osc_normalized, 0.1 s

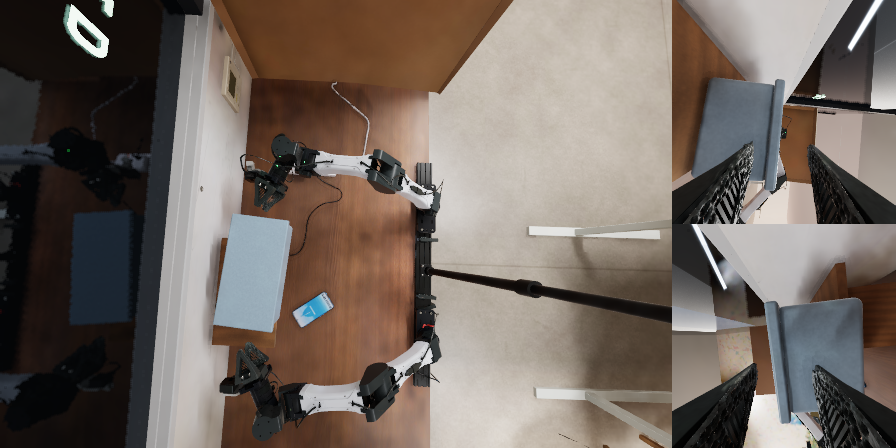R 597 -191 290, 40 92 0, -12 6 -99, 55. L 607 242 308, 45 -89 4, 6 7 100, 55. Camera 356 -51 1122, 1 -11 -99, -100 -5 0

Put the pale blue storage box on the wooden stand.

[0.001, 0.006, -0.010, 0.003, 0.010, 0.005, -0.24, 0.000, 0.000, 0.000, 0.000, 0.000, 0.000, -0.23]
